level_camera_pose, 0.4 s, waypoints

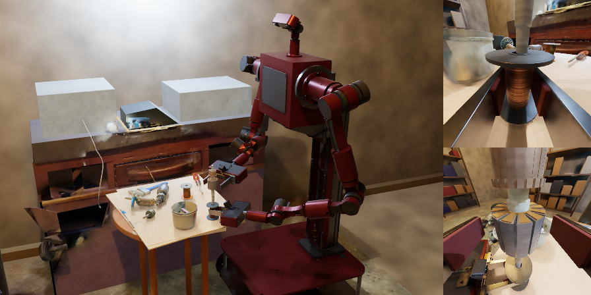R -34 787 1705, -57 17 -81, -82 -1 57, 81. L -36 913 1699, -90 8 42, 42 0 91, 27. Camera 950, 0 34 94, 100 0 0
R492697676443517419418499557081 L491728675410508542542500591027

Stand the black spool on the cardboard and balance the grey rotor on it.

R493696678443517419418499557081 L491728675410508542542500591042
